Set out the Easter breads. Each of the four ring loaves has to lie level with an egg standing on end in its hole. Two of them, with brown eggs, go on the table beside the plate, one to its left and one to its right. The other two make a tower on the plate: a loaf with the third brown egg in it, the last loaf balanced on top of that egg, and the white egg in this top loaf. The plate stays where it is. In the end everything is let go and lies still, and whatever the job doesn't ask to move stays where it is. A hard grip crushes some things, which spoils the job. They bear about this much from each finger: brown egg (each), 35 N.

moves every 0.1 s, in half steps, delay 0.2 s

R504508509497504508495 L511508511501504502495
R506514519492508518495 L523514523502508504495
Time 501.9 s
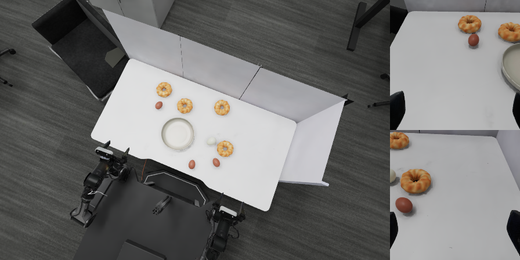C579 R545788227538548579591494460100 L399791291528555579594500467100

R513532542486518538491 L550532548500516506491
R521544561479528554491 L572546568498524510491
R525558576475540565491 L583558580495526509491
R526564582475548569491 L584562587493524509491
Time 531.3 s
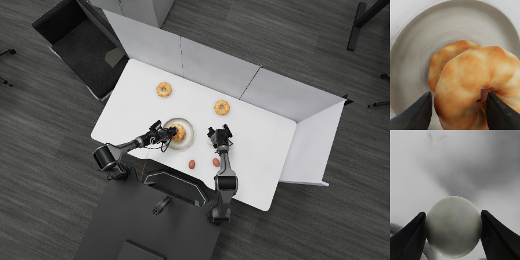C579 R524833305487599500547506412047 L463826312529593523576463554048

R461464525548460491500 L477430486500498500508
R443450539570444486500 L475414487500498500508
R422440546585428480500 L486424530499488498500
R410436550592422477500 L494444570497480499500
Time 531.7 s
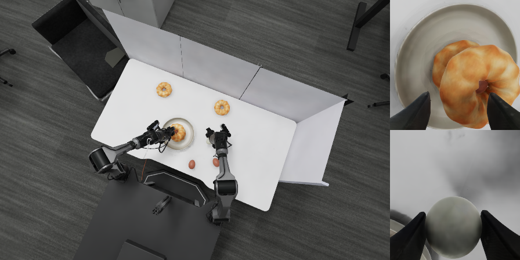C579 R520828307489598515558518420047 L461819311529593524576463554053

R396436547594420472500 L495480619497470499500
R388436542595420469500 L495508649496464502500
R373436533597422468500 L483528663494462502500
R364436526599424467500 L473534665496464500500
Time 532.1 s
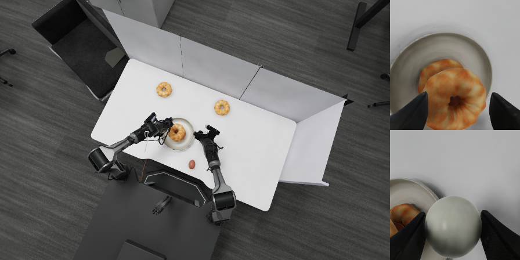C579 R505818314485582555587538468047 L459812325526593527568463563056

R355440517601430467500 L459538662497464499500
R352446509602438464500 L449540660497466499500
R382480502585456469500 L439544651498468496500
R412506497566470477500 L432546643498470496500
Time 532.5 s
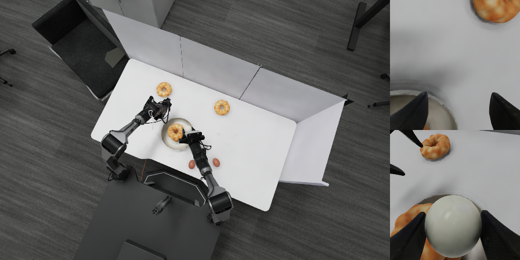C579 R482808318465547581594523527047 L454820353518593531552465577056

R455524497538486488500 L441538609499476498500
R482530499519494494500 L456528577499484498500
R497522499508500499500 L479510539499492498500
R499514498 L495498515
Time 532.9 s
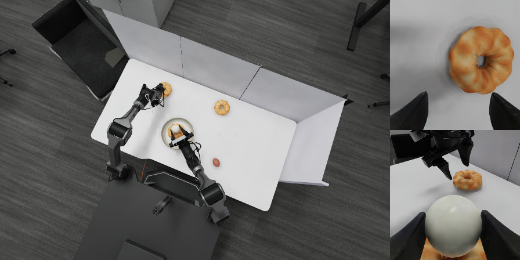C579 R468808318454524586588499548047 L443829376513593533538464585056

R500510496 L503490503
R500510496 L504488500
R500510496 L504488500
R501510497 L504490500
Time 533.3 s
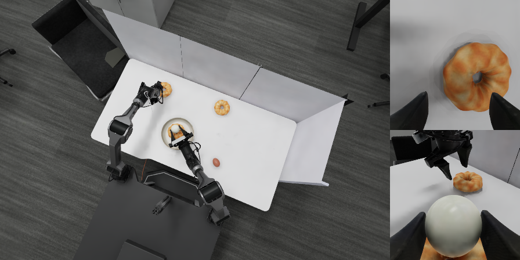C579 R468809318454522586588498548047 L441831379512594533536465586056

R501508497 L503490501
R502506499 L503494501
L501496502
L500496500
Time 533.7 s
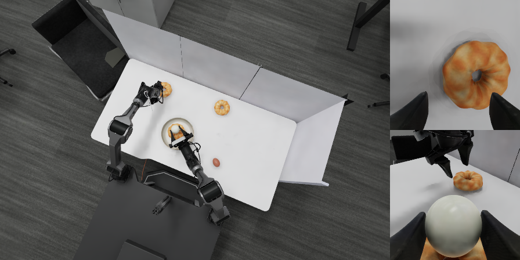C579 R468810318454522586588497548047 L441830379513594533536465587056

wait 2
R500506500
R500512500
R502522499
R503528497503500501500
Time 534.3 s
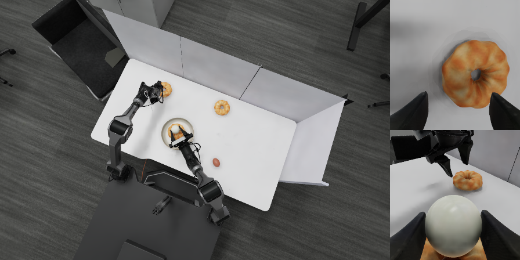C579 R468811318454521586588497548047 L441830379513594533536465587056

R503528497
R502526499
R502516499
R502510499
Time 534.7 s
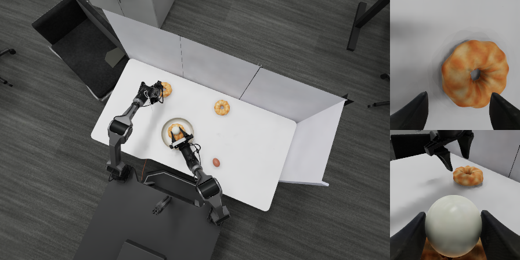C579 R468815317454521586588497547047 L441829379513594533536465586056

R503506501
R503506501
R502506499
R503504501
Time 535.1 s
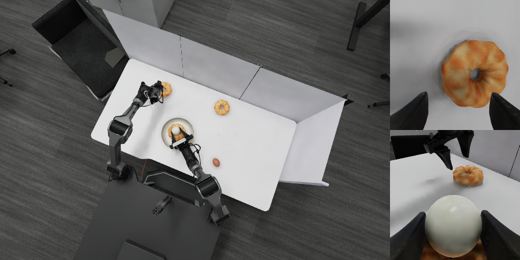C579 R468817317454520587588497547047 L441829379513594533536465586056

R503504501
R503504501
R502504499
R502504499
R502504499
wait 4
R498500501499500498518
R498498501499500498518
R502492499500500500510
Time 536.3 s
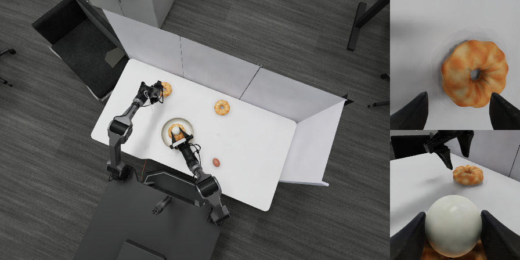C579 R468817317454520587588497547051 L441829379513594533536465586056

R503484497
R510470483
R517454469
R530438446
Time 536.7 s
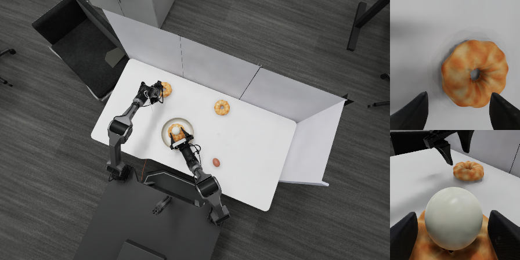C579 R469818316454522586588497548064 L441829379513594533536465586056

R537430433
R547440446491506510495
R553454465479512517495
R566486522454530534492
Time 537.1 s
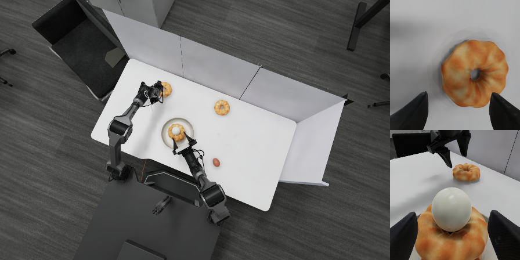C579 R474811307454522586588497548063 L441829379513594533536465586056

R576514568433544547494
R588530598422558556500
R595532608421568559500
R604540604422574558500
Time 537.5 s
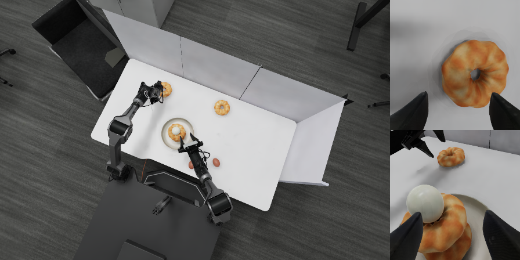C579 R485810311464539585593524528055 L441829379513594533536465586056

R611542599426580557500
R619540593432586556500
R625538587436592555500
R630536578445592549500
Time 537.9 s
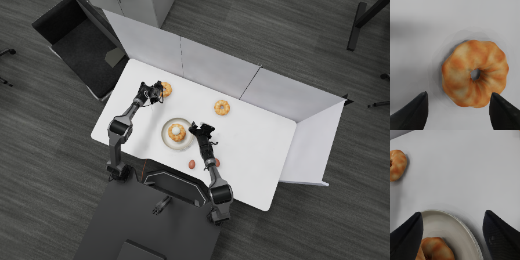C579 R502818329483566573580553471054 L441829379513594533536465586056

R631532569451592544500
R623528557460588538500
R617524547466582534500
R588514530477562523500
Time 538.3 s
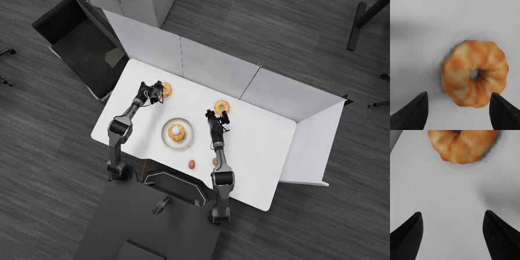C579 R524826343496584553534551421054 L441829379513594533536465586056

R562506520485544515500
R532496510494524507500
R511490506499510503500
R504486505
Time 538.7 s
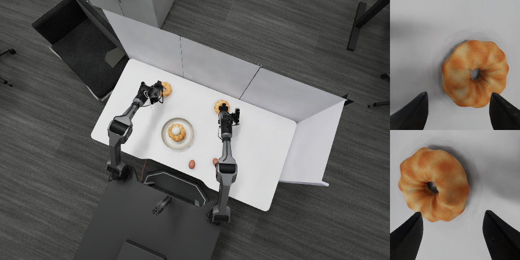C579 R539831348502591541498541409054 L441829379513594533536465586056

R502484506
R500484506
R500484504
R502486504
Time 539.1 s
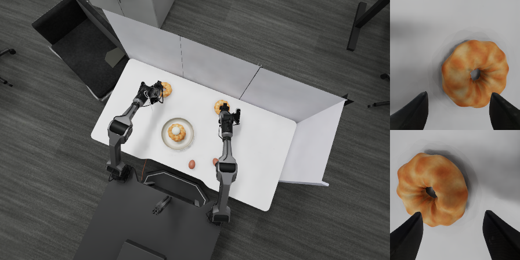C579 R540831348502592540495540408054 L441829379513594533536465586056

R501490502
R501492502
R501494502
R500494500
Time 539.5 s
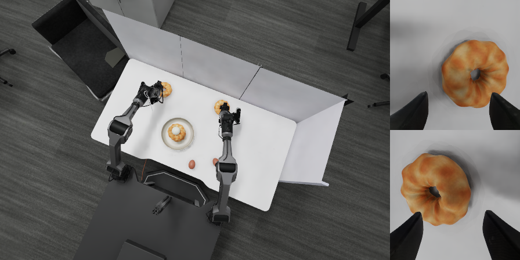C579 R540830349503592540495540409054 L441829379513594533536465586056

R500496500
hold
hold
hold
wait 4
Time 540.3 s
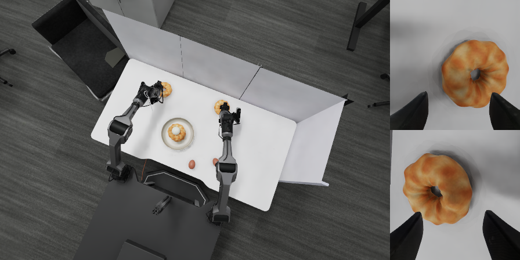C579 R540830349503591541495541409054 L441829379513594533536465586056

hold
R498512505 L504512505
R498524512 L508524510
R498546522 L510546520
R498566531501498502500 L514564529
R497568529 L516560532
R498560527 L512550530
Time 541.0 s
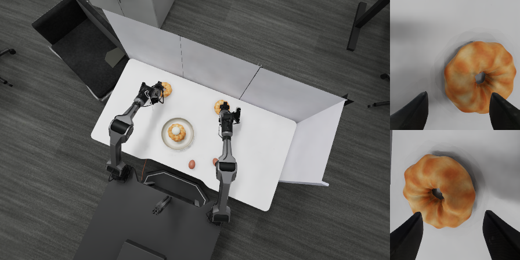C579 R540833351503591541495541409054 L441834379512594531536467587056

R498540520 L510532524506500498500
R495526515 L508520520506500498500
R496514510 L508508518
R495510509 L506502515
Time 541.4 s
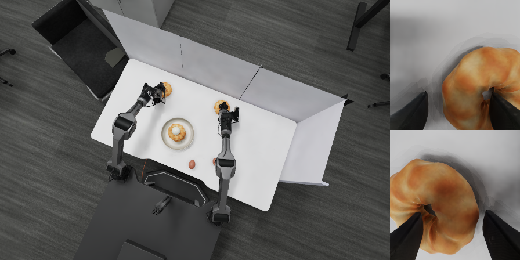C579 R540841354503592540495540409054 L442842381512594531536467587056

R496508506501498502495 L505500513506500498495
R495508504501498502495 L505502513504500498495
R495510504501498502491 L505502511504500498491
R494510502501498502491 L505502511504500498491
